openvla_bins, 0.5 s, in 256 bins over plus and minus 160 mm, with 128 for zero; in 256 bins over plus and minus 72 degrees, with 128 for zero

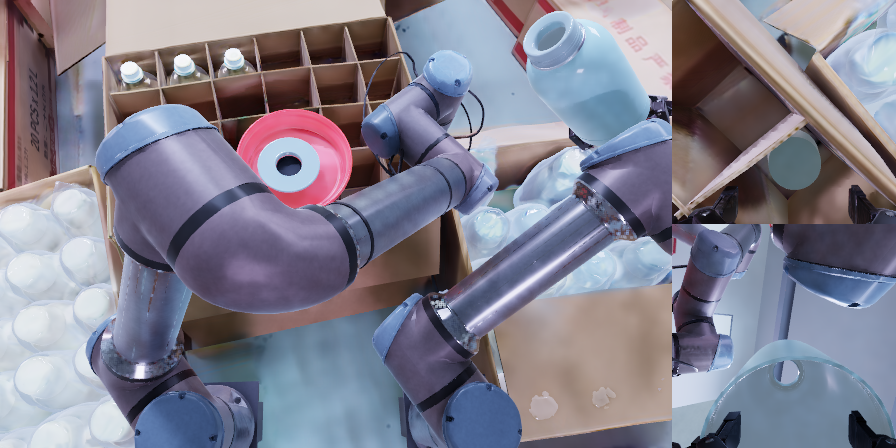R 453 -202 779, -71 -37 -60, 68 -15 -72, 85. L 160 -124 1003, -6 37 93, 83 53 -16, 88. Camera 1291, 1 -36 -93

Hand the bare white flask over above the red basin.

128 128 128 128 128 128 255 120 95 48 126 138 116 255
